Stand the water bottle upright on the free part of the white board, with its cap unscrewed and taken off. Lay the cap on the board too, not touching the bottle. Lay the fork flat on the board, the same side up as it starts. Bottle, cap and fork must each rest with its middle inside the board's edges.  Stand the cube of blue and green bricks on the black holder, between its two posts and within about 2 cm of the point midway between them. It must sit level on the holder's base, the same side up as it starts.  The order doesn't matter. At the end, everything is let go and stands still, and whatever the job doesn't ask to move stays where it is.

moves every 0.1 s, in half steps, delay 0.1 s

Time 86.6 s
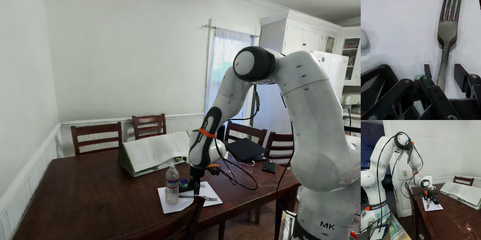C512 R522642448500600500492500400037e566484396

R502346488498500502540
R507332483497500504540
R513330480497498504537
R516346476497498504527
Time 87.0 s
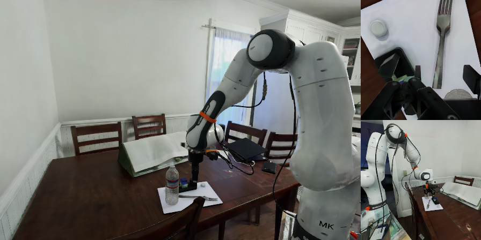C512 R520622450500600500490500400065e572475386

R518364475497496504517
R516412474497496504508
R514454474497494504500
R512486476497494504500
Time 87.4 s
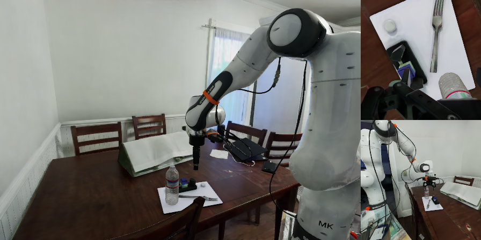C512 R521603450500600501489501401088e578469374

R510502477495496503500
R507506481495496503500
R505502485495496503500
R504500487497496504500
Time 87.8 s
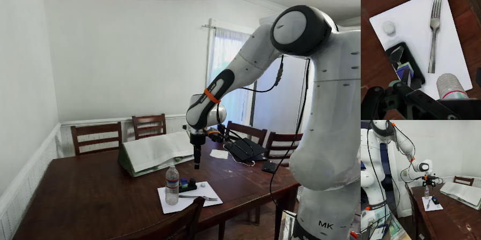C512 R522602449501600501490501401088e579468372

R504500487497496504500
R504500487497496504500
R504500487497496504500
R504500487497496506500
R504500488497496504500
R503498492
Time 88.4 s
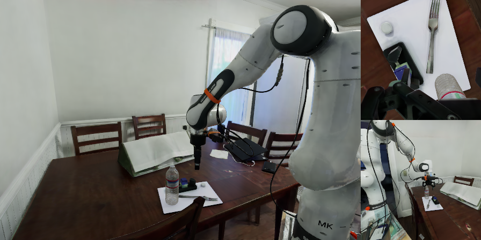C512 R522602448500600500490500400088e579468372

R501496496
R501496496
R501496496
R501496496
R501496496
R501496496
R500496498
R502496498
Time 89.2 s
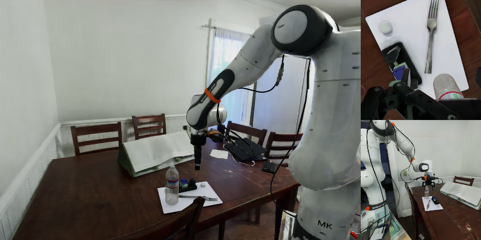C512 R522602447500600499491499400088e580468371

hold
hold
hold
hold
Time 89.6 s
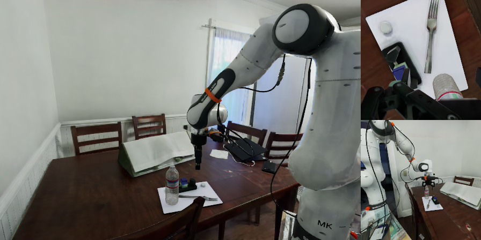C512 R522602447500600499492499400088e580467371

hold
hold
hold
hold
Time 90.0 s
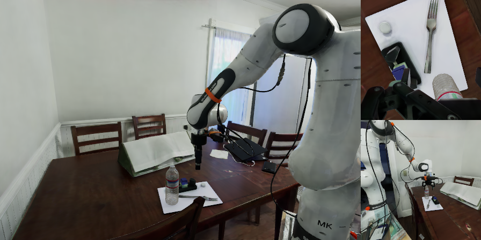C512 R522602447500600499492499400088e580467371

hold
hold
hold
hold
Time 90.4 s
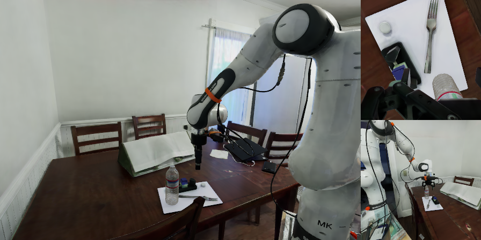C512 R522602447499600499492499400088e580467371

hold
hold
hold
hold
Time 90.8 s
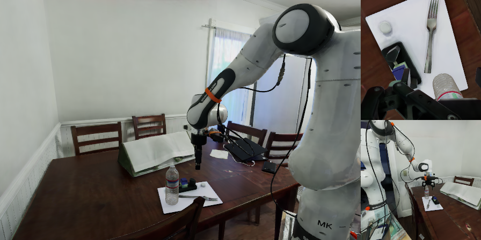C512 R522602447499600499492499400088e580467371

done
